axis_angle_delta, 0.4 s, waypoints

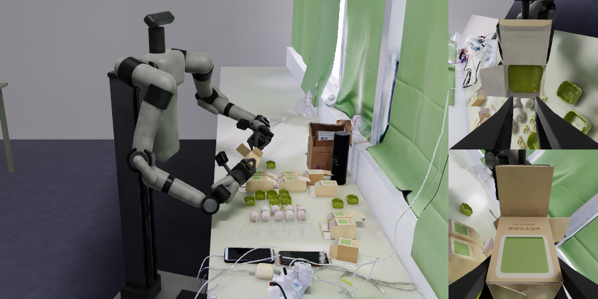R 392 -6 158, 19 97 17, 64 -25 73, 47. L 393 72 185, 3 -95 -32, -64 23 -73, 20. Base. Camera 845 -1667 844, -30 89 -34, 95 32 0

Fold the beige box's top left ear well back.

right rotation: -0.23 -0.88 -0.41 0.2; gripper: 0.2
left position: -1.8 0.9 -1.2; rotation: 0.72 0.29 -0.63 8.7; gripper: 4.5
base: 0.0 0.0 0.0
